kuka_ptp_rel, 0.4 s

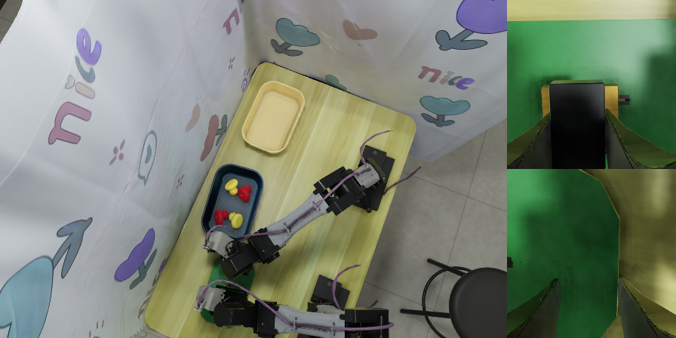R joints 56 127 94 -30 13 52, 291 190 25, 43 25 -87, 8 -97 -24, 38. L joints 19 70 34 -14 11 8, 284 298 62, 65 3 -76, 10 -99 5, 30. Camera 234 183 1348, 9 -22 -97, -93 -38 0

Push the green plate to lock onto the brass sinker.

R: PTP_REL {A1 0.40, A2 0.42, A3 -0.03, A4 0.55, A5 -0.02, A6 0.39}
R: GRIP(37.5)
L: PTP_REL {A1 -0.11, A2 0.00, A3 -0.01, A4 0.02, A5 -0.07, A6 -0.09}
L: GRIP(0.0)
